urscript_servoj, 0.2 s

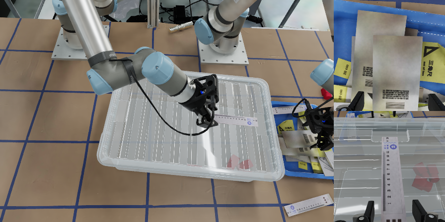R joints 117 -59 92 -150 -56 -49, 524 216 184, 7 67 -74, 100 -9 1, 56. L joints -54 -114 -103 -51 92 124, 548 623 70, -1 4 -100, -100 -3 1, 88. Camera 870 7 830, -49 6 -87, 2 100 6
servoj([2.0497, -1.0315, 1.6130, -2.6226, -0.9694, -0.8534]) # right
rq_move(92) # right
servoj([-0.9355, -1.9961, -1.7993, -0.8982, 1.6028, 2.1604]) # left
rq_move(0) # left

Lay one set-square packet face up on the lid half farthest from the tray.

servoj([2.0497, -1.0376, 1.6088, -2.6129, -0.9691, -0.8533]) # right
rq_move(91) # right
servoj([-0.9330, -2.0014, -1.8036, -0.8894, 1.6000, 2.1626]) # left
